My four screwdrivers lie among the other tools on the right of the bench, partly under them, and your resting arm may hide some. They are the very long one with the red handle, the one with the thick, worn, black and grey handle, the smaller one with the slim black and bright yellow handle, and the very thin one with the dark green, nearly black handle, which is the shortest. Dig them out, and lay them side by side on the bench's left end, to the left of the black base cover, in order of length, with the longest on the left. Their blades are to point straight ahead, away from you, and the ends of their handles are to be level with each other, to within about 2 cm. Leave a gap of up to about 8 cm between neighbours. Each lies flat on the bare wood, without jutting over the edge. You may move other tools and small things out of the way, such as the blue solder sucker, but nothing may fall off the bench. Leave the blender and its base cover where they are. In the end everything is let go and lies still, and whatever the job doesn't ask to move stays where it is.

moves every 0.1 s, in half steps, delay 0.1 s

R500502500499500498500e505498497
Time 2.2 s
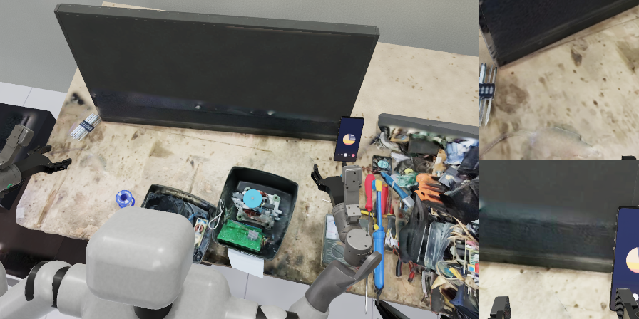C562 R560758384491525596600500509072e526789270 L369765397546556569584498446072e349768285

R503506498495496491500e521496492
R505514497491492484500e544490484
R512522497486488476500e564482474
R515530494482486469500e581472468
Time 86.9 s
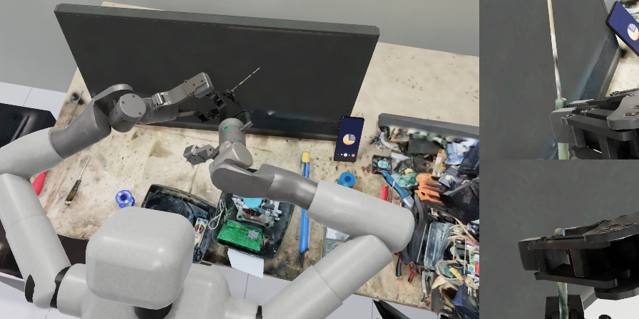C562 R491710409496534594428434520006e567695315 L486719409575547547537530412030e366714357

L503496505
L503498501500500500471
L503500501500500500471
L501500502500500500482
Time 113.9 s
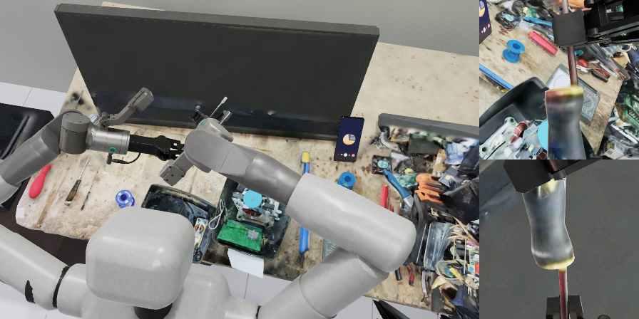C562 R479710388491572569423451540005e552663299 L468724375593536504524448418029e341720333

L500502500500500500473
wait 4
R502500499500500500536
R502500499500500500536
R500500500500500500528
R499500498500500500509
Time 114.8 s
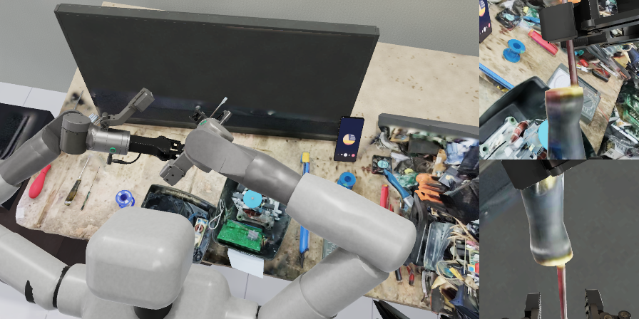C562 R479710388491571569423451540035e552663298 L468724375593536504524448418029e341720333

hold
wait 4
R514464480
R527426463
R519436477
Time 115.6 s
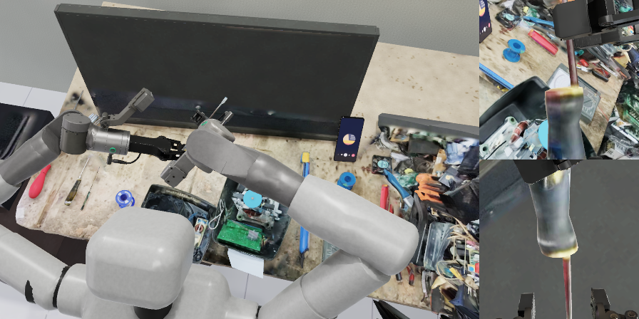C562 R482704384491572568423452541039e553662296 L468724375593536504524448418029e341720333

R506474494
hold
hold
L483520519500494504490e495500491
L436572568500476521490e483498471
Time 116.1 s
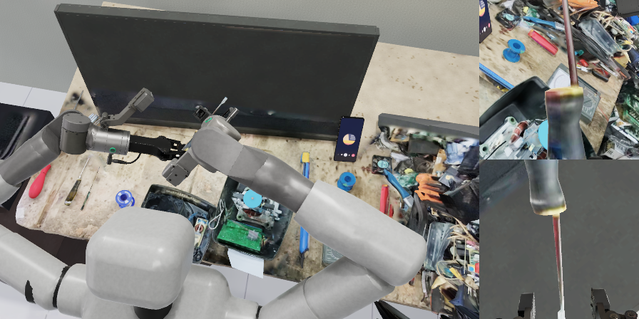C562 R482701384491571569423450540039e555662293 L467725376593537505525448418029e340720332

L361642623498456540490e471496443
L274696649496438556490e461496418
L341630589496458537490e475498442
L302640561489456541490e478500434
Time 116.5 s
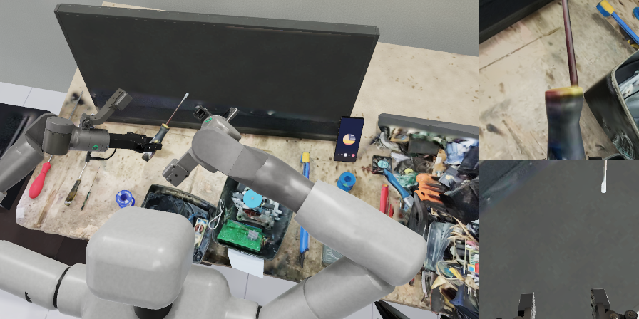C562 R482701383491571569423451540039e555662293 L434755399571563532564461434029e334720319

L210688543486444559490e476504412
L270644526486456543490e482504430
L288628474481462539490e489506434
L250640442479458547490e491510422
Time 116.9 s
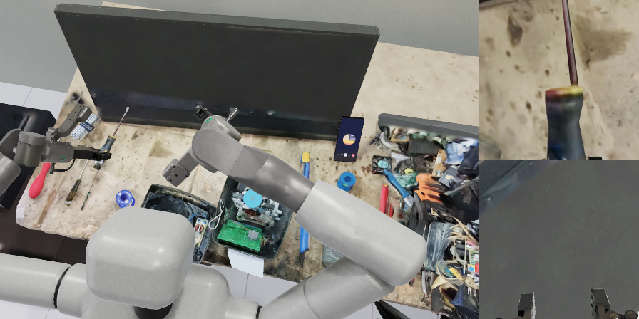C562 R482701383491571569423451540039e555662293 L393781404539582542588480456029e331720307

L312604448483468533490e494508439
L374570444484480521490e498506457
L403550453490486518490e500506468
L433536465493488511490e500504477
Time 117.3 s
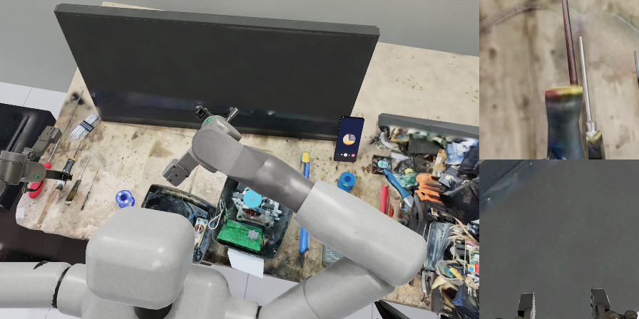C562 R482701383491571569423451540039e555662293 L357801394511592537597498476029e330722297

L490506494
hold
hold
hold
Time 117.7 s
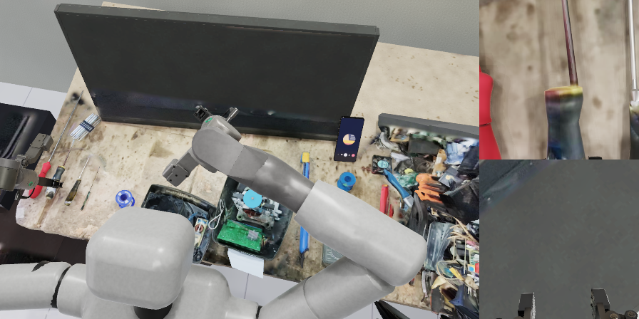C562 R482701383491571569423451540039e555662293 L352803391507593535598500479029e330722294

hold
L500512500
L498524501
L496532498
L498526497
L500520496
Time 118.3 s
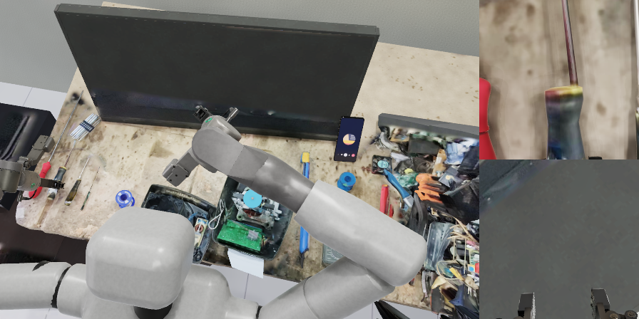C562 R482701383491571569423451540039e555662293 L352807392507593536598501479029e330722295

L499516498
L498510497497500499514
L498504497497500499514
L499502498500500500511
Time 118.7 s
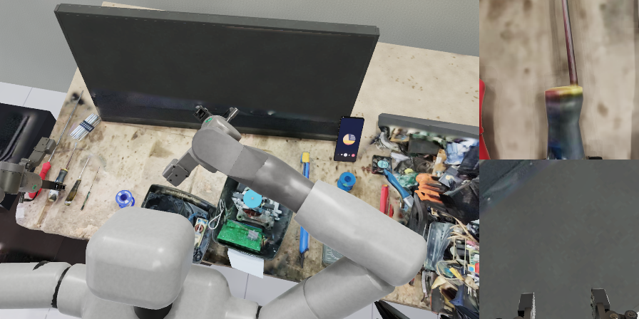C562 R482701383491571569423451540039e555662293 L352809392507593535598500479038e330722296

hold
L499502498
L497504495
L498504497
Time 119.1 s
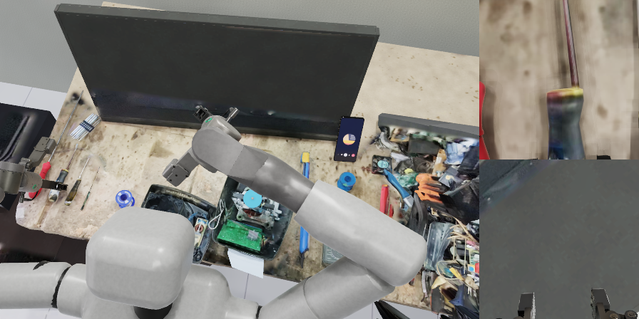C562 R482701383491571569423451540039e555662293 L352809392507593536598500479040e330722296

L498504497
L500504496
L498486497
L498470497
L499444503504500500500
L501430502506500499500
L499414503512498497532e502490464
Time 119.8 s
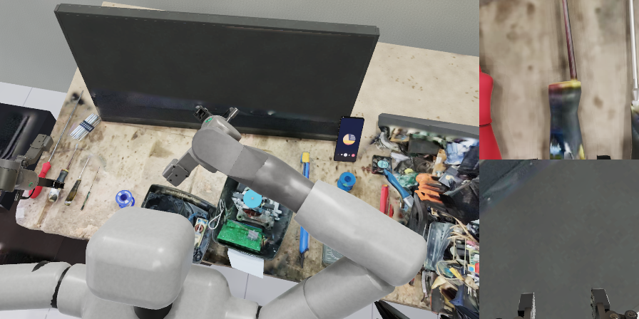C562 R482701383491571569423451540039e555662293 L352802391507593536598500479040e330722293

L500404504517498497532e503486459
L497444499509500499522
L499484498502500499506
L498502497
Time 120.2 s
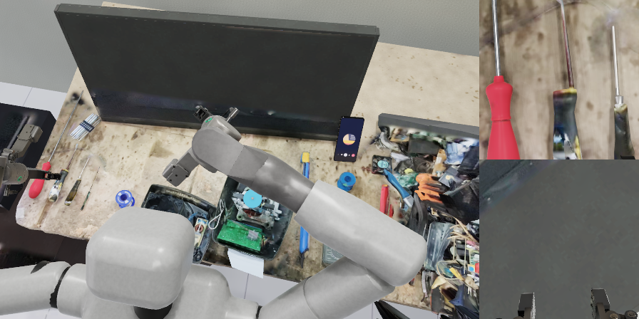C562 R482701383491571569423451540039e555662293 L352788392509590544598500480071e330721288

hold
hold
hold
hold
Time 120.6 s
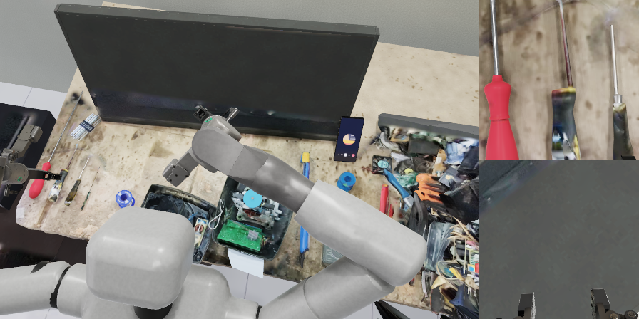C562 R482701383491571569423451540039e555662293 L352788392509590543598500480072e330721288

hold
hold
hold
hold
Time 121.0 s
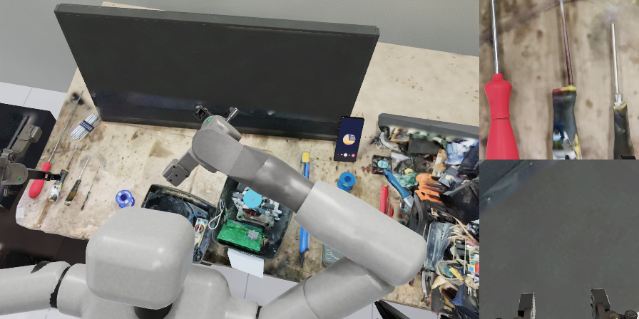C562 R482701383491571569423451540039e555662293 L352788392509590543598500480072e330721288

hold
hold
hold
hold
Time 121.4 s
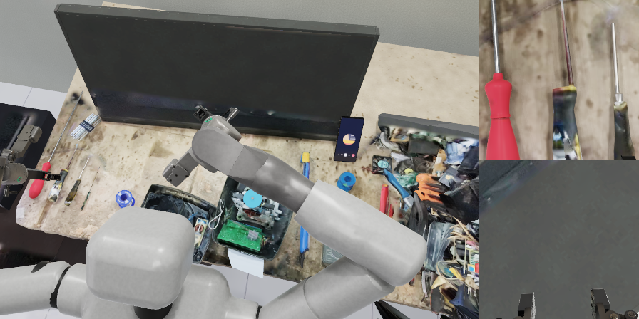C562 R482701383491571569423451540039e555662293 L352788392509590543598500480072e330721287

done
